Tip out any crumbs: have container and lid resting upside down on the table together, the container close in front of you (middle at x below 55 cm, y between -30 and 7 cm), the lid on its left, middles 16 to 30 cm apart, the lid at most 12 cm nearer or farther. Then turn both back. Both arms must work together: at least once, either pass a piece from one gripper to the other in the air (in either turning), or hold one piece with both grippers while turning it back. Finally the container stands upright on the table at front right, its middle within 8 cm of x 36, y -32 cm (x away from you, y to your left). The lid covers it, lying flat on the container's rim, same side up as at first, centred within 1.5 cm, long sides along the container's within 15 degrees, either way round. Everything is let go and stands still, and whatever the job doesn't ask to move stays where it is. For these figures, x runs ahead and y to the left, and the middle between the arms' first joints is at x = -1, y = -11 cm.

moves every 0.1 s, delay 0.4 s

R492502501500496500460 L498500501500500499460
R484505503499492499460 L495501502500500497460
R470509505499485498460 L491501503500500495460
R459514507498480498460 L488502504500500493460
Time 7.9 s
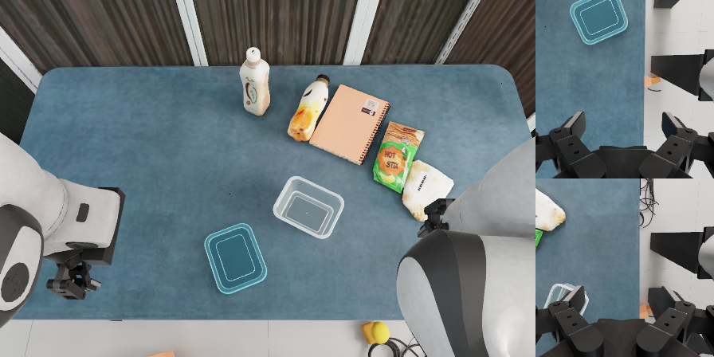C566 R560647280499600497497497400085e556561163 L432646283499600498498498400085e432560166

R462515507498482498475 L489502505500500493472
R460519507497481498488 L487503507500500492484
R458521508497480498500 L485504508500501492500
R464519508497483499500 L487504509500501492500
R461519508496481499500 L485505510499500492500
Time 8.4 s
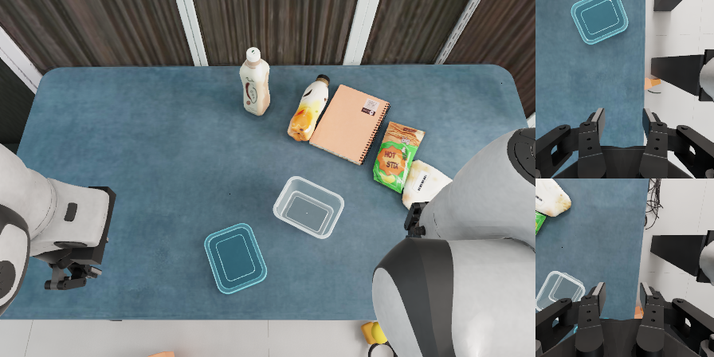C566 R552648280501600498510498401033e557560164 L430646283502600498498498400037e431560166

R458519509496480499500 L484506511499500491500
R463516509496482500500 L486506511499500492500
R459517510496481499500 L484506511499500492500
R456518510496480499500 L483506512499500492500
R461516510496483499500 L485505511499500493500
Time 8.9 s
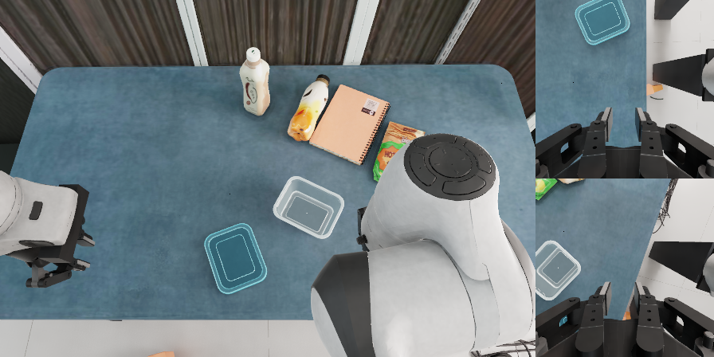C566 R539653282506600498532496406027e559558170 L424646284510600499497499400027e429560167

R459518510496482499500 L484506512499500492500
R457520510496480498500 L482506512499500491500
R463518510496482498500 L485506511499500492500
R461520510496481498500 L482506511499500492500
R460521511496479497500 L482506511499500492500
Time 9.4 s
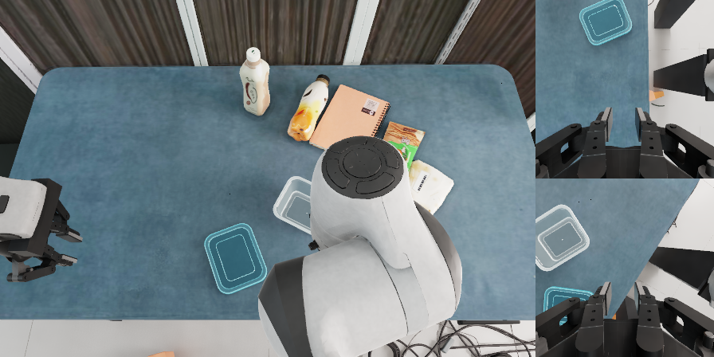C566 R526657284509600497553493416027e558555179 L419647286517598499497499400027e427558171

R466519511497482497500 L485505510499500493500
R464521511497481496500 L483505510499500492500
R461523512497479496500 L482505509498500492500
R466520511498481497500 L484505508498500492500
R463523511498480497500 L483505508498501492500
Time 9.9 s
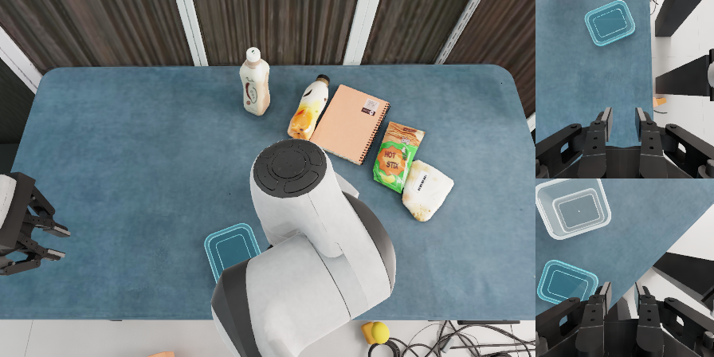C566 R512662286510599497571490430027e555553189 L413648289525597500497500400027e426557176

R461524511497479496500 L483505508498501491500
R467522510498482497500 L485504508498501492500
R463524511497481497500 L484504508498501492500
R461526512497479497500 L483504509498501491500
R466524511498481497500 L486504508498501492500
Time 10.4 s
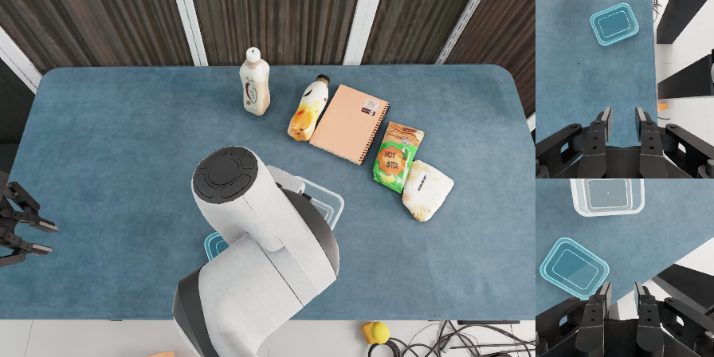C566 R499668288514599498585487448027e551552201 L406649291533595500498501400027e424555182

R463527510497480497500 L486504508498501492500
R462530510497479497500 L488505508498501492500
R467526509498482497500 L491504508498501492500
R465530510498481497500 L492504507498501493500
R463533510498479497500 L494503507498501494500
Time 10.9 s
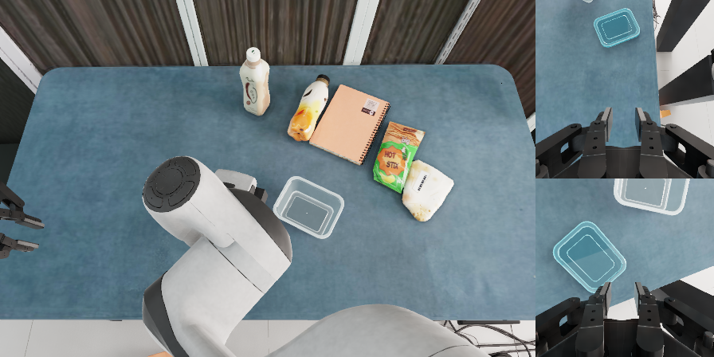C566 R486675290517599500594484470027e545554212 L400650292540592501498502400027e422554188

R468529509498481497500 L496502506498501495500
R468533508497481497500 L499502506499501496500
R471534508497481497500 L500502505499501496500
R473534509498482498500 L502502504499501497500
R480527507498487498500 L502502503499501497500
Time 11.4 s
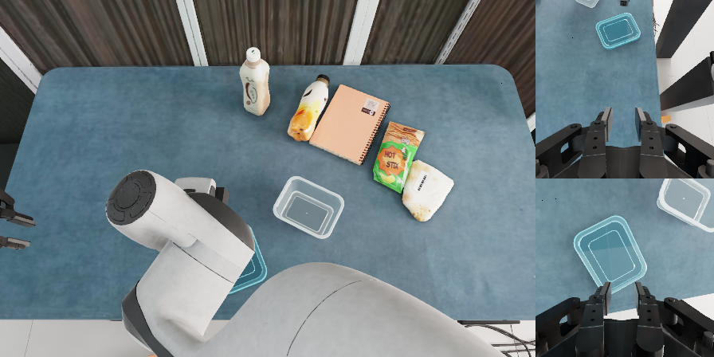C566 R475683292520598503598480493027e539558223 L396650294546589500498501400027e421553194

R484525506498487498500 L502501503499501497500
R488522506498487498500 L502501503499501497500
R489521505499486498500 L501502503
R490520504499487499500 L500502503
R491518503499489499500 L500502502
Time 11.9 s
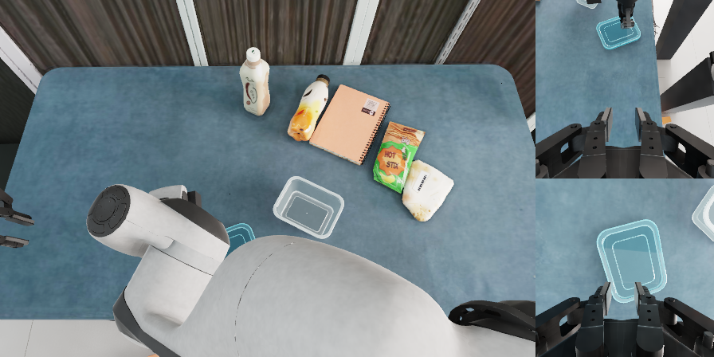C566 R467692294522597505597478512027e533563232 L395650294547588500498501400027e421553196

R493517503499490499500
R494516503499491499500
R494516503499491499500
R494516503499491499500 L500498499
R495513503500493499500 L501498499
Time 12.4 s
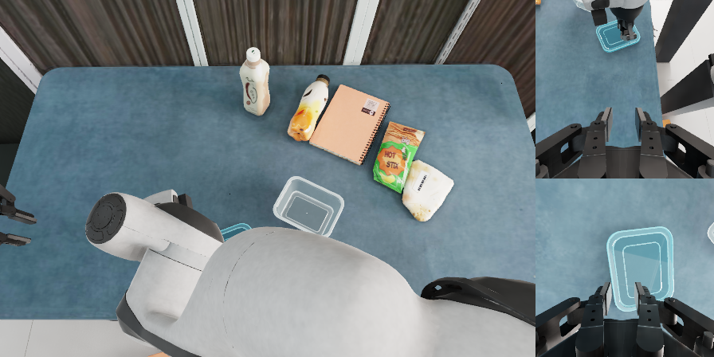C566 R464698294522597507594477526027e530566236 L396651295549587498497500400027e421553198

R495510502500495499500 L501499499
R496508502500497499500 L501499499
R496507503 L501499499
R496506503 L501499499
R497506503 L501499499
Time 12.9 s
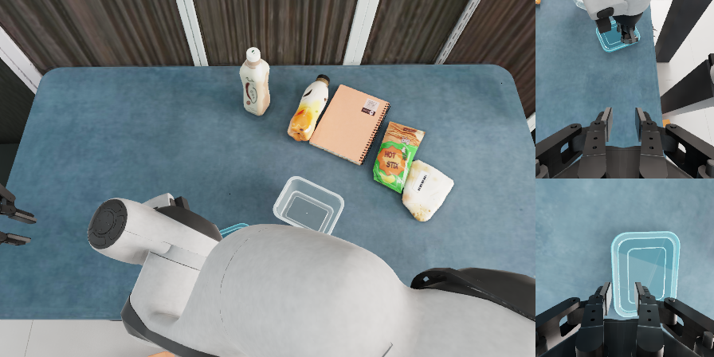C566 R464701295522597508591476533027e529568238 L396651295549587498497500400027e421553199

R497506502 L501499499
R498505501 L501499499
R499503501 L501499499
L501499499
hold
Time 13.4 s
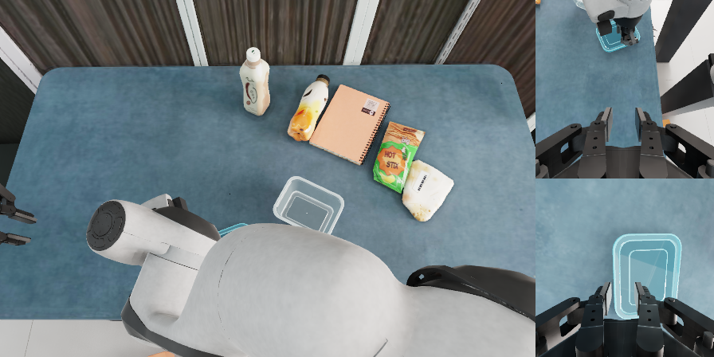C566 R463702295523597509591476534027e529568239 L396651295549587498497500400027e421553199

R501498500
R502498500
R502498499
R502498499
R502498499
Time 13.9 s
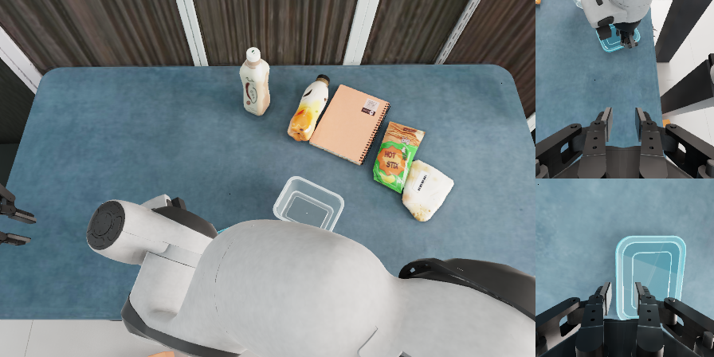C566 R462703295523597508590476535027e528570240 L396651295549587498497500400027e421553199

R502498499 L501501498
R502498499 L501501499
R502498499
R502498499
R502498499
R501498499
R501498499
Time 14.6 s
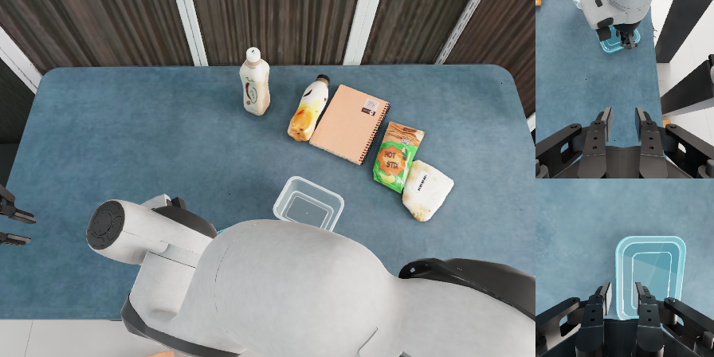C566 R462703295523597508590476535027e528570240 L396651295549587499497500400027e421553198

R501498499
R501498499
R504508497
R507516495
R509522493
R507526493
R503526495
R499525497
R497523498500502503500
R495522499500502503500
R495521499500502502500
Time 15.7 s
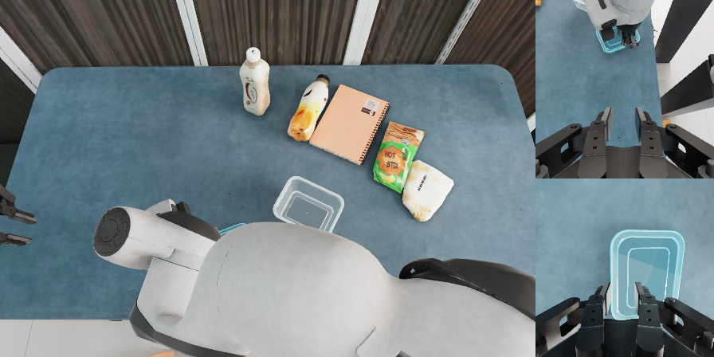C566 R466706294525596509589474537027e528570240 L396651295549587498497500400027e421553198

R495520499
R495519499
R494518500500502503500
R494517501500502503500
R495517501500502503500
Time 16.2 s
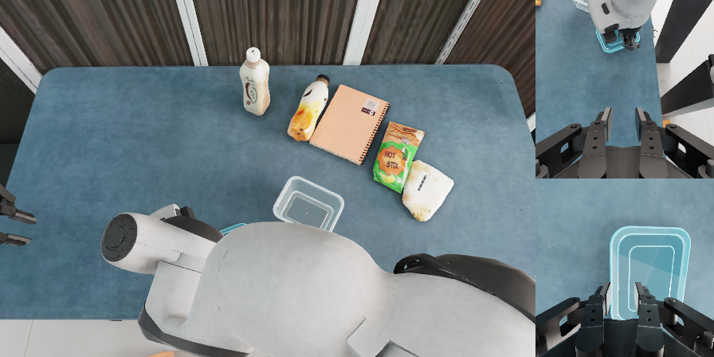C566 R466710293525596509589474537027e527571242 L396651295549587498497500400027e421553198

R495517501
R495516500
R495515500
R495514500
R495514500
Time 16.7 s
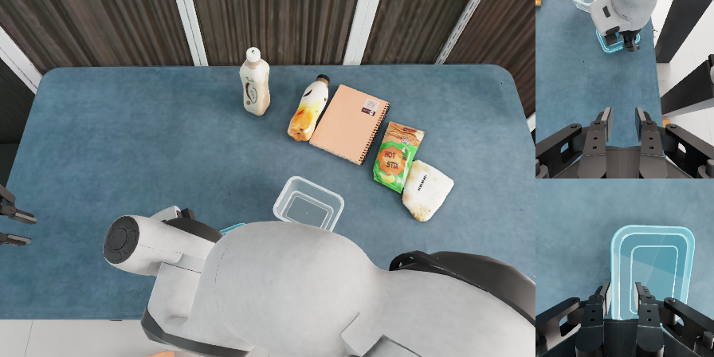C566 R466711293524597509589474537027e526572242 L396651295549587498497500400027e421553198

R494513500
R495512500
R497509500
R497505501
R498501502
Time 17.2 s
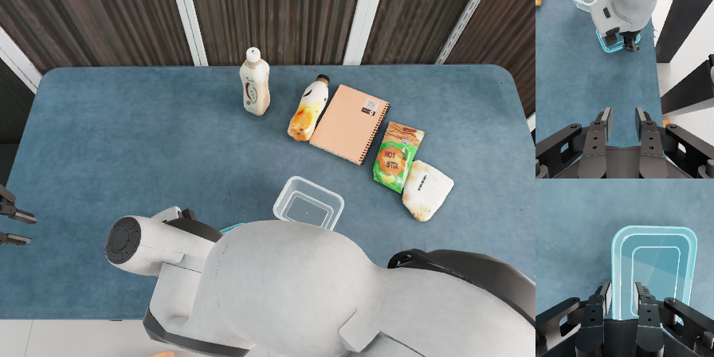C566 R466713293524597509590475536027e526572243 L396651295549587499497500400027e421553198

R498501502
R498501502
R498501502
R499501503
R499501502
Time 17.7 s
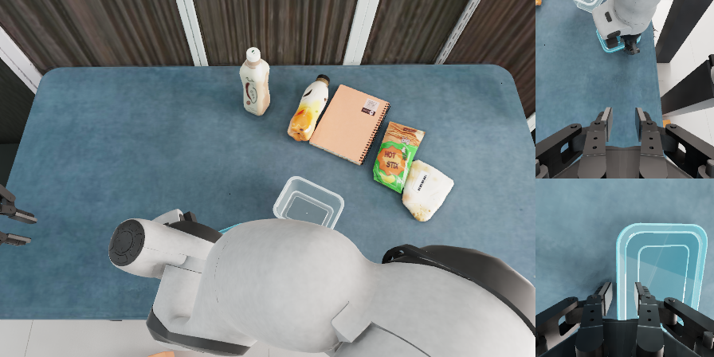C566 R465715293523597509590476535027e525573244 L396651295549587499497500400027e421553198

R500499502
R500498502
R501498501500500499473
R501498501499500499473
R502499500499500499476
R502500497499500500490
R503500495499500499489
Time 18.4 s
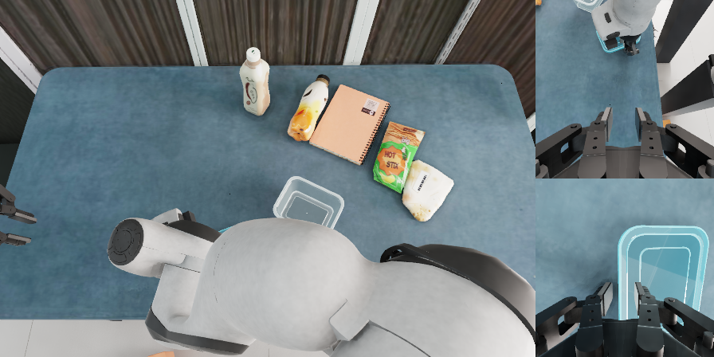C566 R465715293522597509591476535026e525574244 L396651295549587499497500400027e421553198

R503500496499499499489
R503500496
R503500496
R503500496
R503500496
R503500496
R503500496
R503500496
R503499496
R503499496
R503499496
R503499496
R503500496
R503497496 L499501502500500498500
R503495496 L498502505500500497500
R503490496496503501490 L498505510500500493500
R503485495494505503490 L498507516500500489500
R502478495488510507490 L500511522499500487500
R502472496485514510490 L502516527498501487500
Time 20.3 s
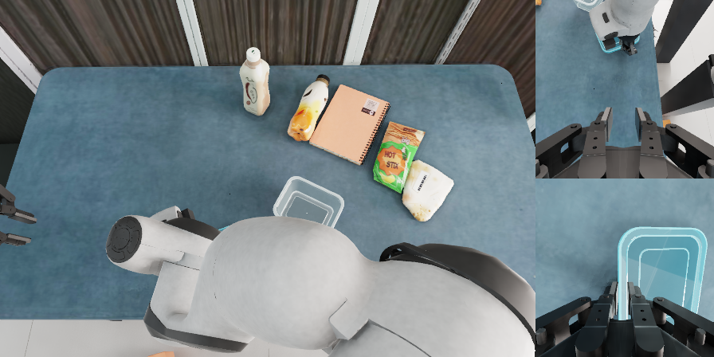C566 R464715294523597510590476535011e525574245 L396651295549587499497500400027e421553199

R502465499483517512490 L508518529498502487500
R503462502483518513490 L514519528498503487500
R502460502483518513490 L519517525498503487500
R501460501483518513490 L521515522499503487500
R500460501483518513490 L523513519500503487500
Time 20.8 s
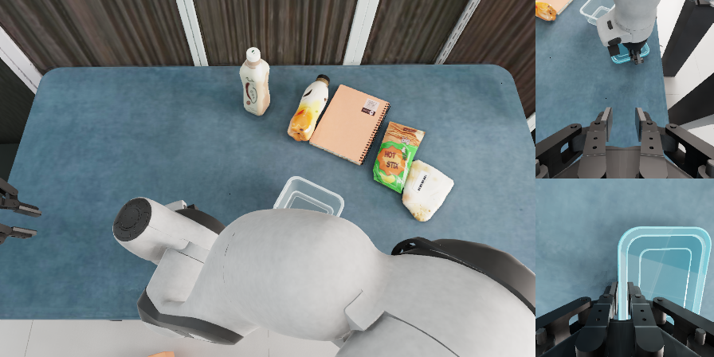C566 R464713293517598496594484529011e528573246 L398652299559581502501502400027e420553205

R499460500483518513490 L524511517500502487500
R499460501483518513490 L525510516500502487500
R500460502484518513490 L527510515500502487500
R500460503484518513490 L528510514500502487500
R500460503484518513490 L528511513501502487500
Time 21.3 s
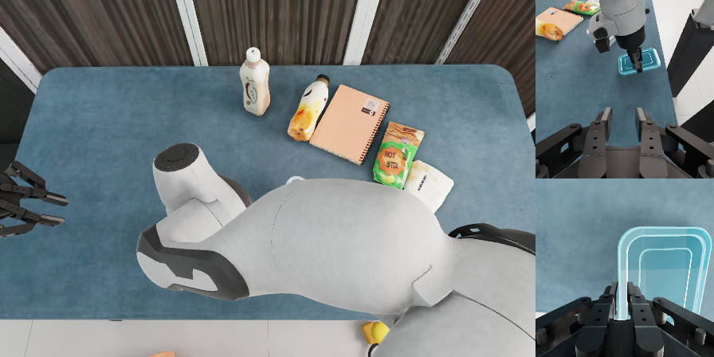C566 R465704293499596471600503507010e537572248 L406656306571570501500500400027e421555218

R500460503484518513490 L529511512501502487500
R500460504484518513490 L529512511501502487500
R500461505484518514490 L530512509501501487500
R500461507484518514490 L530512508501501487500
R501463508484518514490 L531511507501501487500
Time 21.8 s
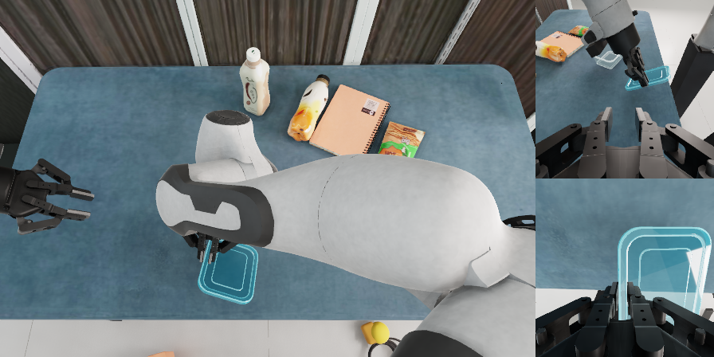C566 R465695294476585453597517482010e544571250 L416658309581559501501500400027e421556225

R501464510483518514490 L531510507501501486500
R501465512483519514490 L531510507501501486500
R500467514483519514490 L531511506501500486500
R501470517483519514490 L530511506501500486500
R501473518483519515490 L530511505502500486500
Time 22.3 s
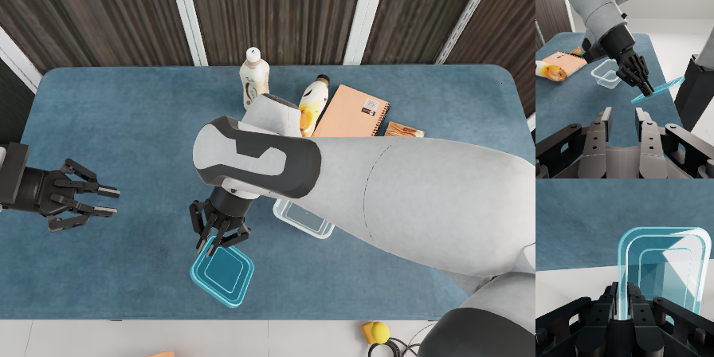C566 R466685295453568444587523456010e551571251 L428660311589546500501499400027e422558231

R502478520482519515490 L530510505502500486500
R502481522482520515490 L530510505502500486500
R503486524481520514490 L529510505502500486500
R504488525481520514490 L529510505502499486500
R502490519486514510490 L520509505502499490500
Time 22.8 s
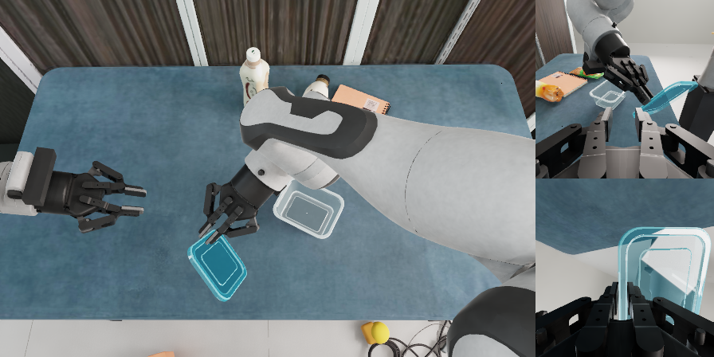C566 R468676300432548445571523433010e558572253 L439662312595532500501499400027e423560237

R502492517487513510490 L518508504502499490500
R500491516488513509490 L516507504502499491500
R500490516488513509490 L516505504502499491500
R500490512491510507490 L511506504502499493500
R502491510491510507490 L510506504502499492500
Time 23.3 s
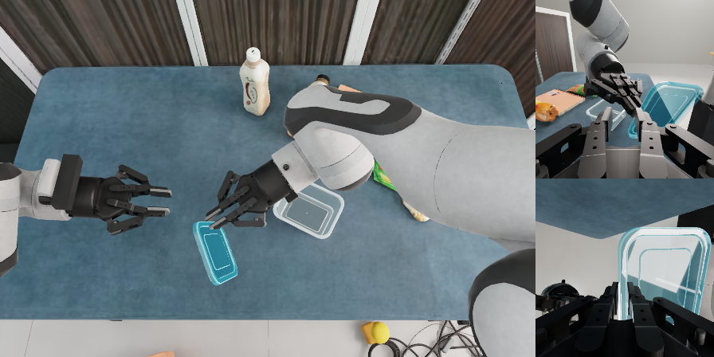C566 R470674307416526453552516416010e565577258 L450664312598518500501499400027e424563242

R502491510490511507490 L508506505502499492500
R502491509490512507490 L508506505502499491500
R503492508490511507490 L508507505502499492500
R503493507490511507490 L508507505502498492500
R503493508490511507490 L508507505502498492500
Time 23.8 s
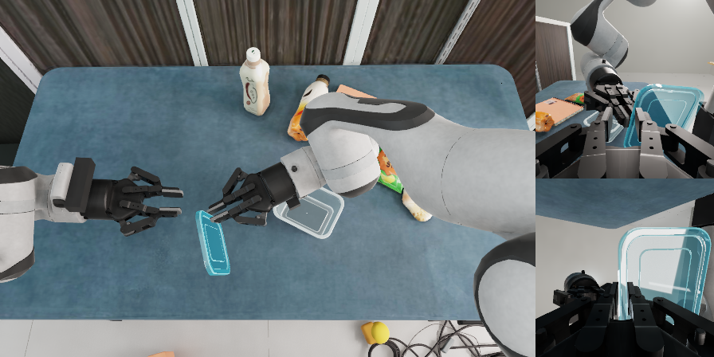C566 R471674310409514460541510409010e569581261 L455664313599511500500499400027e425565245

R502492507492509506490 L505506505502498493500
R502492505495507505490 L502506504502499494500
R501491504497505503490 L500505504502499496500
R501490504498504502490 L499504505502499496500
R501489503499504502490 L498504506502498497500
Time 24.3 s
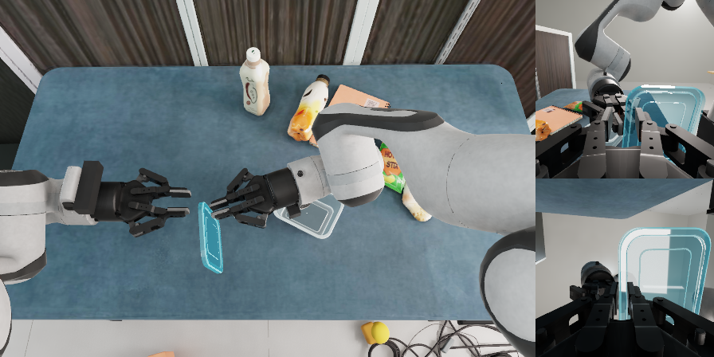C566 R471675312405504469531503405010e571583262 L459664313600504501501498400027e425567248

R501489503499504502490 L499504506502498497500
R502491502499503501490 L499505505
R502495500 L499505503
R502497499 L499503503
R501498499 L499501502
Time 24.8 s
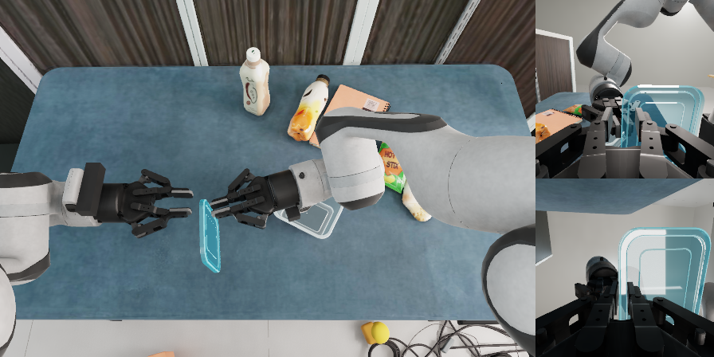C566 R471675313404501472528500404010e572584262 L460664313600502501501499400027e425568249

R500499498 L499499502
R500499498 L500498501
L500498500
L500498499
L500499498
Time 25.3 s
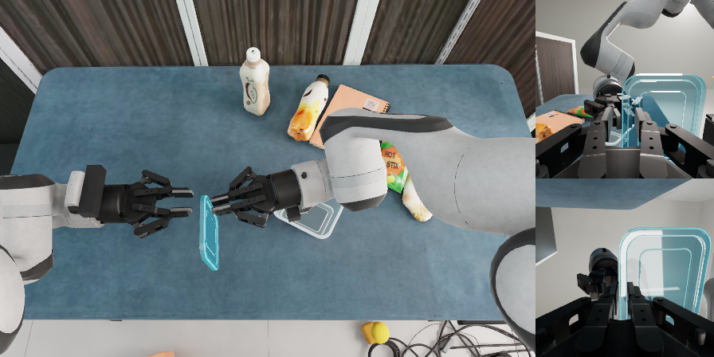C566 R471673314403499474526500403010e574584262 L459666314600500502502500400027e425569252

L500499498
R499502501 L500499498
R499502501 L500499498
R499502501 L500499498
R499502501 L500499498
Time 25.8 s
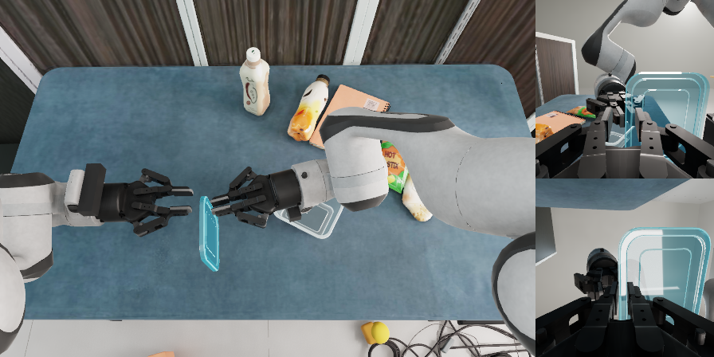C566 R472672313403500474526500403010e573583261 L459666314600500502502500400027e425569252

R499502501 L500499498
R499502501 L500499498
R499502501 L500499498
L500499498
L500498499
hold
L500498499
L500498499
L506498499
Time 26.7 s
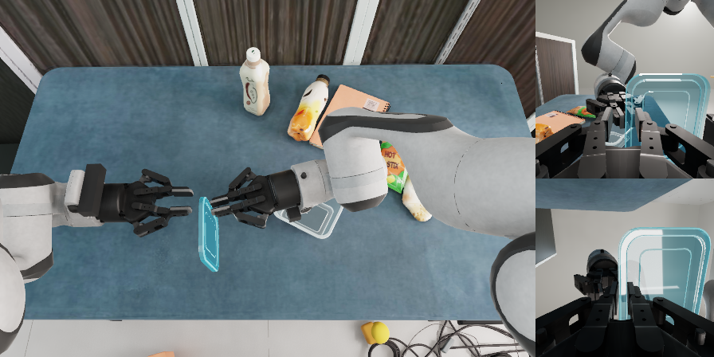C566 R471673313403500474526500403010e573582261 L459666314600500502502500400027e425569252

L512498498
L512498498
L514500499501500500500
L514501501
L515502503
L516503504
L515504504
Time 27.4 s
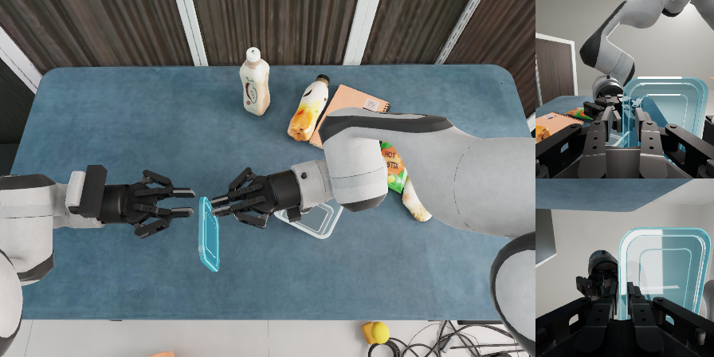C566 R471673313403500474526500403010e573582261 L460665313600499502502500400027e425569251

L514504504
L512504504
L511503504
L511503505
L511503505
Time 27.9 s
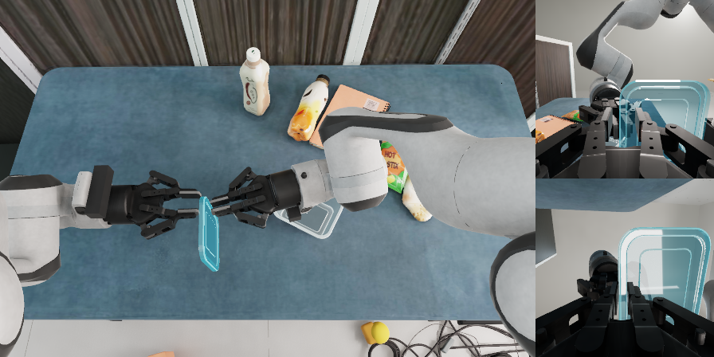C566 R471673313403501474526500403010e573582261 L464665312600498501501500400027e426568250

L511503504
L511504504
L509504504
L508504504
L507503504
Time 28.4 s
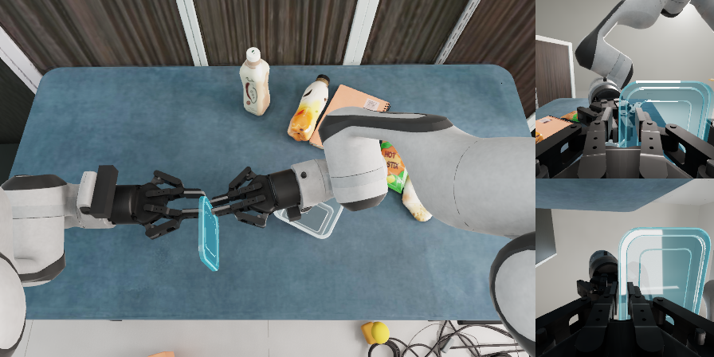C566 R471673313403501474526500403010e573582261 L466665312600498501501500400027e427568250

L506503505
L506503504
L505502503
R498499498 L504501501
R498498497 L504501501
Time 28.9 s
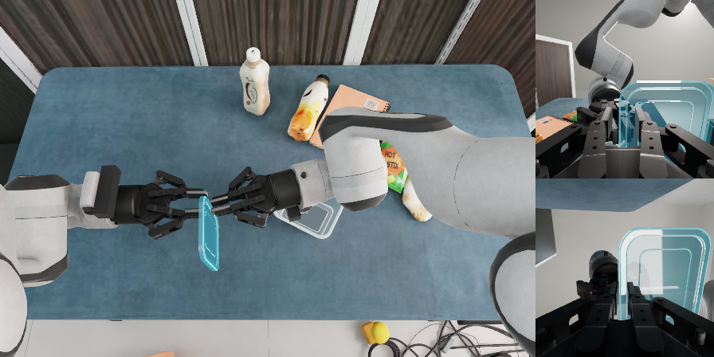C566 R471673314403501474526500403010e573583261 L467665313600498501501500400027e427568250

R497498497 L503500500
R497498497 L503500500501501500473
R497498497 L503500500501501500473
R497498497 L503500500501501500474
R497498497 L503500499501501500488
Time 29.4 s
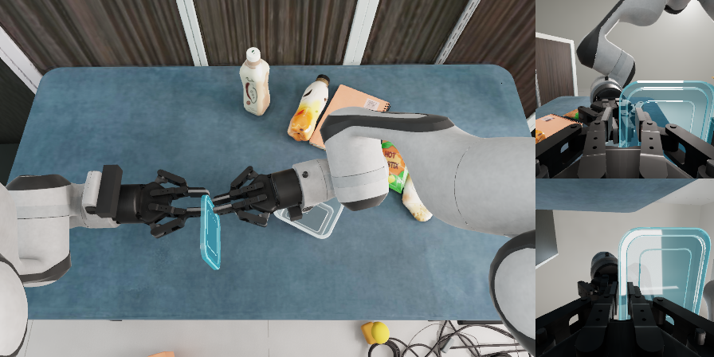C566 R472673314403501475525500403010e573583261 L467665313600500503503500400027e427567249

R498498498 L504501496
R498498498 L503501496
R498498498 L503501496
R498498498 L503501496
R498498498 L503501496
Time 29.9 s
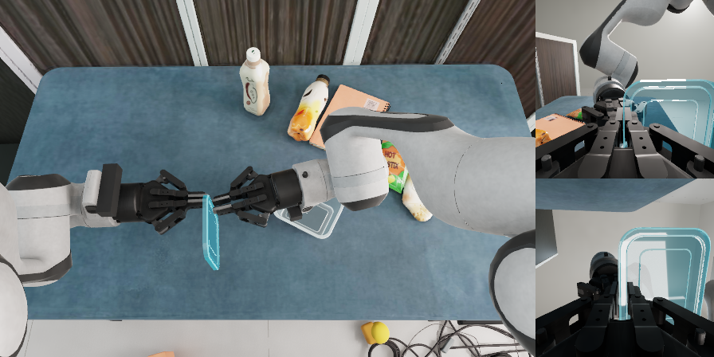C566 R472673314403500475525500403010e573583261 L467665314600500504504501400002e427567249

R498498498 L503501496
R498498498 L503501496
R498498498 L503501496
R498498498 L503501496
R498498498 L503501496
R498498498 L503501496
R498498498 L503501496
R498498498 L503501496
R498498498 L503501496
R498498498 L503501496
R498498498500499501517 L503501496
R498498498500499501517 L503501496
R498498498500499501517 L503501496
R498499498500499500507 L502501497
L499500498
L499501498
R502500501 L498501498
R503500501 L498501498
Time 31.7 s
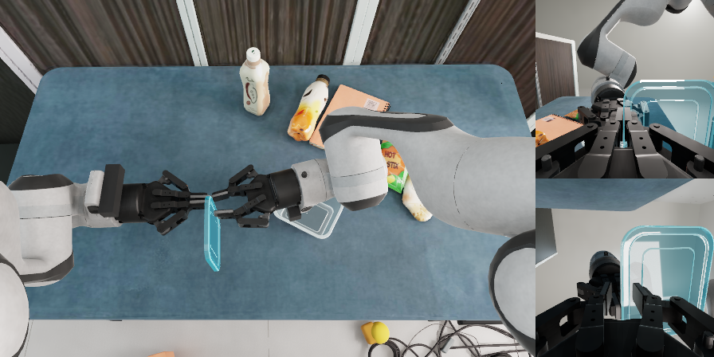C566 R471673314403500474526500403027e573583261 L468665314600500503503501400002e428567249

R503500501 L498501498
R503500501 L498501498
R503500501 L498501498
R509501501 L493499498
R514501501 L488497498
R525501501 L479494500499501504498
R534501500 L469490504499500508498
R542503499503500499500 L462489509499500515498
R545503498506500498500 L459488513499499522498
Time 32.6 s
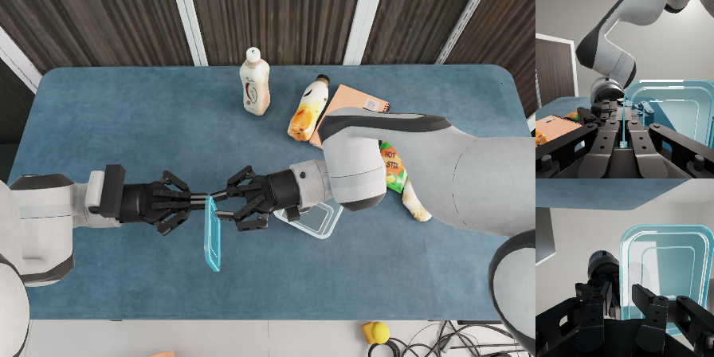C566 R471673313404500474526500404027e573583261 L468665313600500503503501400002e428567249

R546504496512500497500 L460492516498498526498
R545503494517499495500 L464496518498497528498
R544503492521499494473 L470506517498497528498
R543502490522499493473 L476516516498497528498
R543503488522499493476 L482525513498498528498
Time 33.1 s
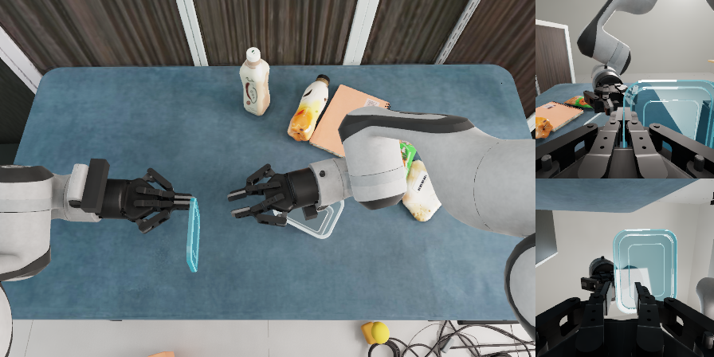C566 R482674315403500474526501403027e577583260 L459666314599514500499502400002e427565245

R543504486522499492491 L485529512497498528498
R543506485522500492500 L488531510497498528498
R543507485522500492500 L490531508498497528498
R543509485522500492500 L491530506498496527498
R543510486522500491499 L492530504498496527498
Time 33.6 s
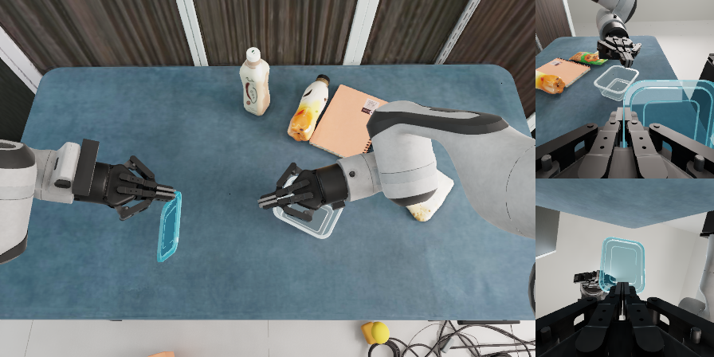C566 R496676317404510475526522406001e580580256 L449671319587548501500502400002e428560236

R543511486523500491499 L493529501498496527498
R543511487523500491499 L493529501499496527498
R543511486522500491499 L494530500499496527498
R542512486522500491499 L494530500499495527498
R542512486522500491499 L494531500499495527498
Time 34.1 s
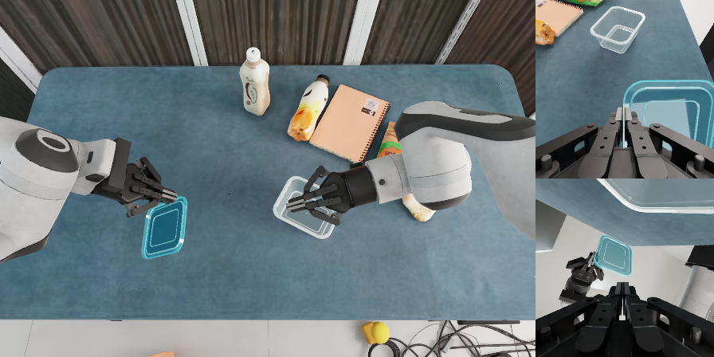C566 R510679316404521479528543414001e581575251 L446685323564576500498501400002e432559236

R541513486522500491499 L493534501499495527498
R541513486522500491499 L493537502499495527498
R541514486522500492499 L492540503499495528498
R540515486522499492499 L492539503500495524498
R540516486522499491499 L491537504500495520498
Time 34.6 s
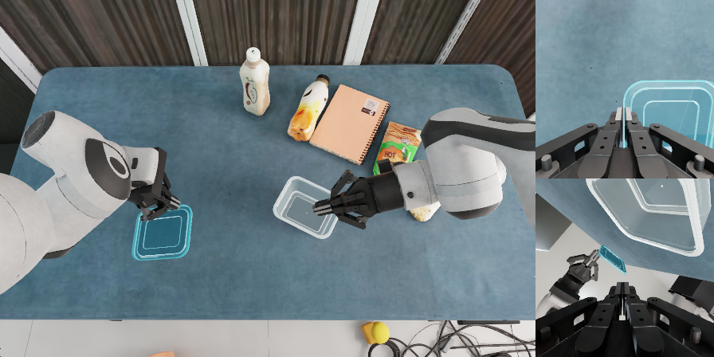C566 R524684316406532487531561427001e583572246 L445696323534594500498500400002e437560236

R538517487521499491499 L490532504500496513498
R537518488521499491499 L488527505500495508498
R534520488521499491499 L488521506501495505498
R533523489521500492499 L488516508501495503498
R526528491521500492499 L491510509501495502498
